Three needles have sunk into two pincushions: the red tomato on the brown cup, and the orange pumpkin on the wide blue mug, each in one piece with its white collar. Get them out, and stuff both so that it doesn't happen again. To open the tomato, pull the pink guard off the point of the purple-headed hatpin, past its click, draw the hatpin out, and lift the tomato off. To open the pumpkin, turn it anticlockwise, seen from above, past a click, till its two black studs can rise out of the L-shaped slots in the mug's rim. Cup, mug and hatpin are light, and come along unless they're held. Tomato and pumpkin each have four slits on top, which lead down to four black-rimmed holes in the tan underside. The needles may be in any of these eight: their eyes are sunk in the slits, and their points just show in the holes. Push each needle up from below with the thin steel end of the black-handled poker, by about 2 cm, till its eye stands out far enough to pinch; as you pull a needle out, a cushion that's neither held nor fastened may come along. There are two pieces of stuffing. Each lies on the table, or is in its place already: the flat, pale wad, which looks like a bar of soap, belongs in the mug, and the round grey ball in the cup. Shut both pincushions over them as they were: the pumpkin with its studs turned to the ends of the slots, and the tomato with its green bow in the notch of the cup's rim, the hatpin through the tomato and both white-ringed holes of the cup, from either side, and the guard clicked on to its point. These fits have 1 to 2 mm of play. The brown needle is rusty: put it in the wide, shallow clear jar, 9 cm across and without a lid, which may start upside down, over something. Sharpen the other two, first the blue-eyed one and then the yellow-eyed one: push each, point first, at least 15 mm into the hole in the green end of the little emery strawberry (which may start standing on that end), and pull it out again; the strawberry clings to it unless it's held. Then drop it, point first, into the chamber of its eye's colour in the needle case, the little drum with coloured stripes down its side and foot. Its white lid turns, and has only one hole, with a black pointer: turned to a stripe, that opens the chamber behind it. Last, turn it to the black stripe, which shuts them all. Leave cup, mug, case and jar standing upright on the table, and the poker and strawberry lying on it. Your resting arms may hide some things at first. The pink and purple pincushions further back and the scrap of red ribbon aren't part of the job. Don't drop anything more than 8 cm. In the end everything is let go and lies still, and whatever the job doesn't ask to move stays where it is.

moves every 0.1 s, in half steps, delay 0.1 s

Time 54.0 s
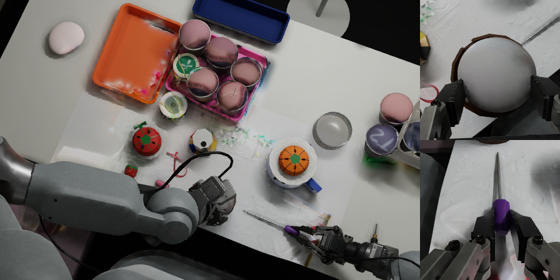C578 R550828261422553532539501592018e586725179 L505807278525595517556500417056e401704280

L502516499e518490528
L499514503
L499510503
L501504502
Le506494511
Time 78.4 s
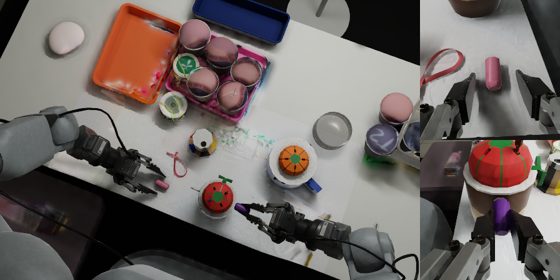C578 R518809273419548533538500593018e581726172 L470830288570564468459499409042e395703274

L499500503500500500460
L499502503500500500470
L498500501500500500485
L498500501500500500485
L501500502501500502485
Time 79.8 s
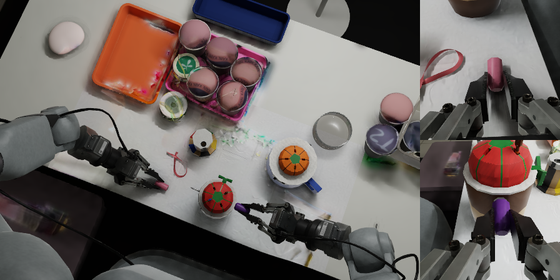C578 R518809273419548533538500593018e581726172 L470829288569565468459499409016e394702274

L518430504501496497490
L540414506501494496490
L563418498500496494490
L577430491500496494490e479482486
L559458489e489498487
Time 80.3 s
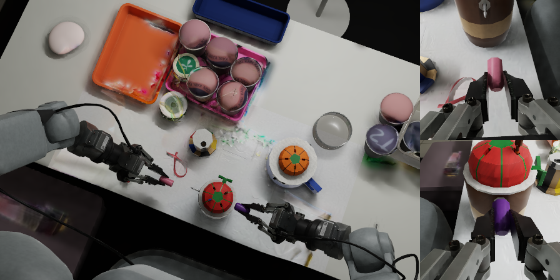C578 R518809273419548533538500593018e581726172 L477814289570565471463499407016e386692274

L532482489
L515498493
L516498492
L511498496
L507498496
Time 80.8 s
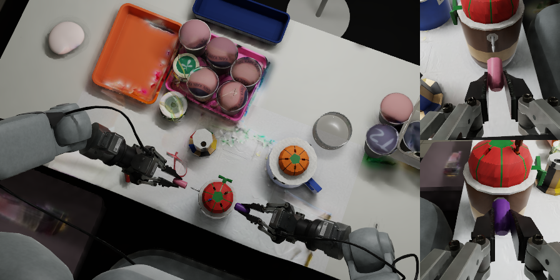C578 R518809273419548533538500593018e581726172 L483810287572564472463500407016e385692273

L503498497
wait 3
L506500498
L509500497
L511498496
L509498497
L508500497
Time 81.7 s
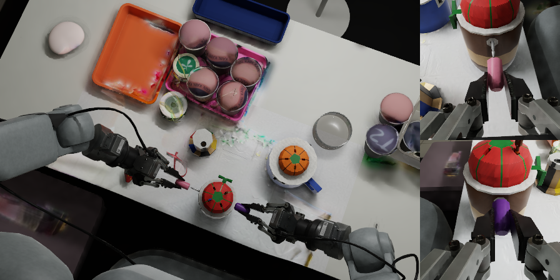C578 R518809273419548533538500593018e581726172 L485810286572564472463500407016e385693273

L508500497
L508500497
L508498497
L511498494
L515500493
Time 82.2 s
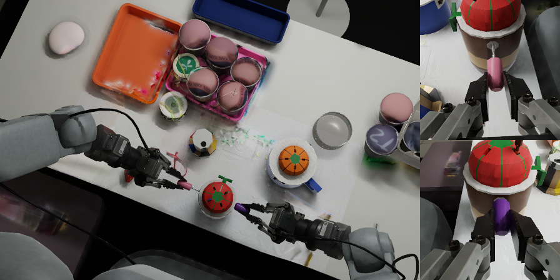C578 R518809273419548533538500593018e581726172 L486810286572564472463500407016e386693273

L513500494
L507500496
L503500497
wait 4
L509500495
L515500493
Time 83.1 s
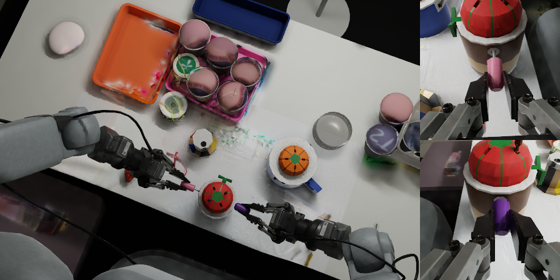C578 R518809273419548533538500593018e581726172 L488810285572564472463500407016e386694273

L513500494
L513500494
L513500494
L515500493
L509500495
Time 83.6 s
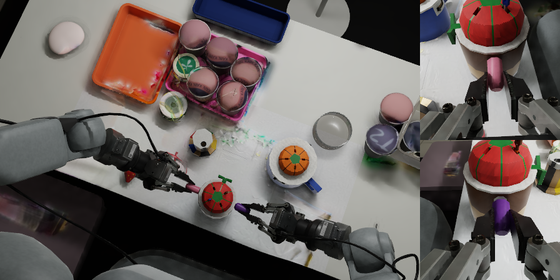C578 R518809273419548533538500593018e581726172 L491810284572564472463500407016e387695273

L505500496
L501498497
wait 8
R500500500500500500522 L502498499500500500522
R500500500500500500522 L502500499500500500522
R500502500500500500518 L500500500500500500519
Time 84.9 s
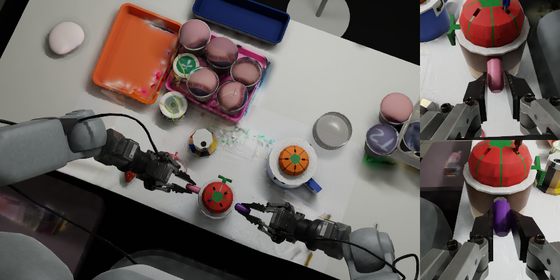C578 R518809273419548533538500593027e581726172 L491810284572563472463500407025e387695273

R506504498500500500506 L495504504501500502505
R506504498 L495504504
R506504498 L495504504
R504504499 L495504504
R518494496497502499500 L487480511
R532482494497504497500 L478458516501496504500
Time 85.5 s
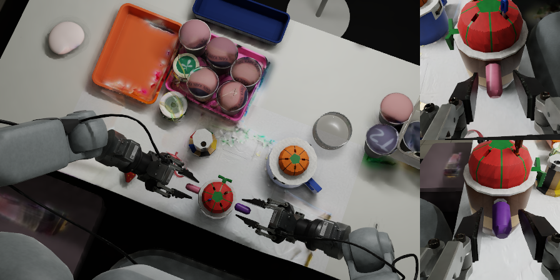C578 R518809273418547533538500593039e581726172 L492809283572563471463500407037e386694273

R540482493499506496500 L500442525502492506500
R536486494499506498500 L530436526502490506500
R534492495497506497500 L544434525503490503500
R544496500496508495500 L551452527504490505540
R549496503498510494500 L562466528504490505540
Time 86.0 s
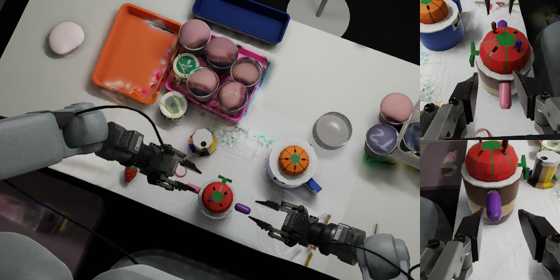C578 R526805272421550536542501591039e585723168 L495797287570567477470498405042e382687273

R553500501498512494500 L570468527503490503540
R553502501496512495500 L570478527504490505528
R553504501496512495500 L571486529504490505517
R554502503496512495500 L575490528503490503507e534544508
R552504504496512495500 L571496529504490505500e540548506
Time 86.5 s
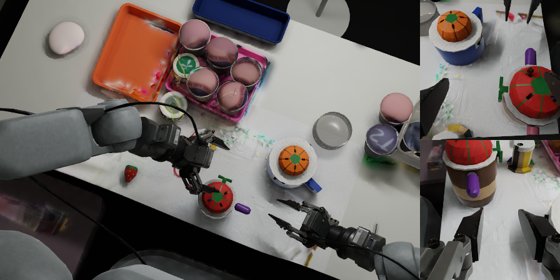C578 R538805273427553542551501586039e587720164 L512792293568571484479498402094e387692276

R552506506498512494500 L572504527502490506500
R552506504496512495500 L571506525502490506500
R565510504494514494500 L566512529504490505500
R577514508496516493500 L561518526504490505500
R577514508496516493500 L554522524502490506500
